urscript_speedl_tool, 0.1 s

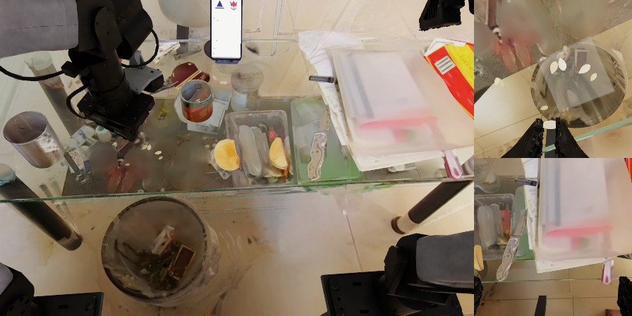R 301 250 382, -1 88 48, 100 -1 5, 94. L -169 484 360, 2 100 6, 93 0 -38, 11. Camera 558, 4 84 54, 100 -5 0

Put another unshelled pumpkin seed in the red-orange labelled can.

speedl(in_tool([0.000, 0.000, 0.000, 0.00, 0.00, 0.00]), a=5) # right
rq_move(0) # right
speedl(in_tool([0.132, 0.031, -0.030, 0.01, -0.06, 0.20]), a=5) # left
rq_move(255) # left
